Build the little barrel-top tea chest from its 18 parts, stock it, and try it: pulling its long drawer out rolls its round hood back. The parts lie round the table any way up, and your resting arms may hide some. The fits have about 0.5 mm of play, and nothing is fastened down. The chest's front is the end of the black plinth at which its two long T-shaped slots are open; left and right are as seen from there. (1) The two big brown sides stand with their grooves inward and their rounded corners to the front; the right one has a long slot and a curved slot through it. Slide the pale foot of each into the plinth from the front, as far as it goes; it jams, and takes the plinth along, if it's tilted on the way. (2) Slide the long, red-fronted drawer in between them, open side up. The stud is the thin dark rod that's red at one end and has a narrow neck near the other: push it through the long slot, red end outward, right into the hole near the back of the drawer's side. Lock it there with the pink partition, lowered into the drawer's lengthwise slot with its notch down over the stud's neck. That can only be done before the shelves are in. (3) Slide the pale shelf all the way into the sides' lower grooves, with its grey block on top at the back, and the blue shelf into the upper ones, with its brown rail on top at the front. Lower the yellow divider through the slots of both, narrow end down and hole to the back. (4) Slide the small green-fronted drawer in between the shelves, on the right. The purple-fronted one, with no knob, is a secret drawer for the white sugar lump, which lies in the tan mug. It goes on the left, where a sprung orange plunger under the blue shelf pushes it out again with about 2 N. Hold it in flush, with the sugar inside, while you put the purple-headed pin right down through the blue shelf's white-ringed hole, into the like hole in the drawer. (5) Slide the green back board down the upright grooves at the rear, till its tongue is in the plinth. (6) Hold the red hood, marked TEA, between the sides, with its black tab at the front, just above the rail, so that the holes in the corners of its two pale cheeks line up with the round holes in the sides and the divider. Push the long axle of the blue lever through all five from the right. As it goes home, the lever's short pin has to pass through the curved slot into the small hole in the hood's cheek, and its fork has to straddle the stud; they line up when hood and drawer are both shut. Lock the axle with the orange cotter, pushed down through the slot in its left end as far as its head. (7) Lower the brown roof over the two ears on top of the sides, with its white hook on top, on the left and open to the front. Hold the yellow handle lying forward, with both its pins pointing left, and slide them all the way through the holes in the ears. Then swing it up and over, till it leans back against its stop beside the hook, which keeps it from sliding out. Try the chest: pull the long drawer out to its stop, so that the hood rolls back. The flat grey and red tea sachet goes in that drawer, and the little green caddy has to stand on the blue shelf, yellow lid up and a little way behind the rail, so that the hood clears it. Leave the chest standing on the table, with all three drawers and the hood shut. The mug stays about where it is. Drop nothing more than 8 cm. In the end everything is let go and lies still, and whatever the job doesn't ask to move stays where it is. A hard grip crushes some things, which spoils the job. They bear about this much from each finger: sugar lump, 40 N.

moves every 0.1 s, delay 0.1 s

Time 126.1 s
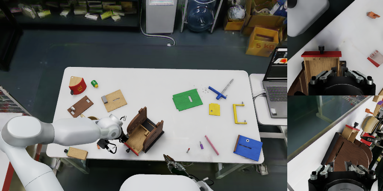C562 R523810325453547575432427503028e618743208 L471817350518597518426501567013e394685309

R517492507490499488500
R517492507490500488500
R517492508490500487500
R516492508490499487500
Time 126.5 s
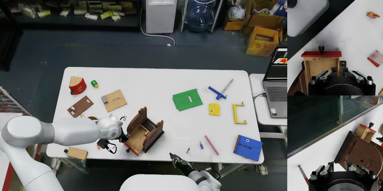C562 R531810327463565566421441514028e622740215 L471817350518597518426501567013e394685309

R517492509490499487500
R517493509490500487500
R516493509490500487500
R515494508490499488500
